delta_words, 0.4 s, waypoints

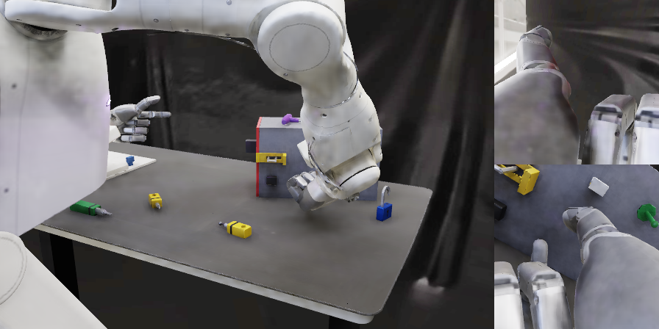R 127 312 970, -32 -13 94, 25 -97 -5, 31, tips -44 -79 197, -41 -116 195, -23 -77 97, -3 -80 91, 15 -86 82. L -221 222 1201, 99 -16 -2, 11 55 83, 97, tips -57 47 199, -60 162 196, -20 77 100, 0 78 93, 19 82 85. Camera 397, 0 29 96, 100 0 0

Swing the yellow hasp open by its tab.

R left 22 up 15 away 14 ccw 22 tipright 15 open 3t500499500i500501500
